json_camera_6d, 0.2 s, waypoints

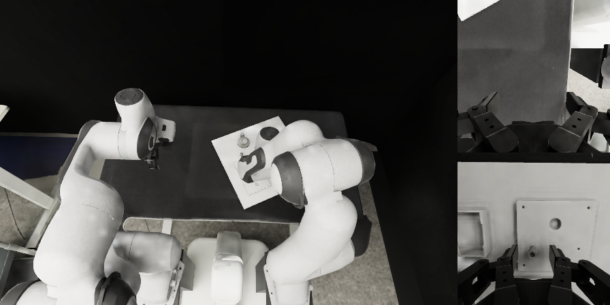R 143 90 1244, 0 48 88, -91 36 -20, 42. L -251 13 972, 0 47 88, -3 88 -47, 85. Camera 1177, 1 -48 -88
{"right": {"position": [0.143, 0.090, 1.244], "rotation": [0.412, 0.800, -0.437, -0.911, 0.359, -0.201], "gripper": 0.042}, "left": {"position": [-0.251, 0.013, 0.972], "rotation": [1.000, 0.028, -0.011, -0.030, 0.881, -0.472], "gripper": 0.085}}

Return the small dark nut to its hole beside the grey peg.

{"right": {"position": [0.144, 0.089, 1.245], "rotation": [0.404, 0.804, -0.437, -0.915, 0.351, -0.200], "gripper": 0.042}, "left": {"position": [-0.251, 0.013, 0.972], "rotation": [1.000, 0.028, -0.011, -0.030, 0.881, -0.472], "gripper": 0.085}}
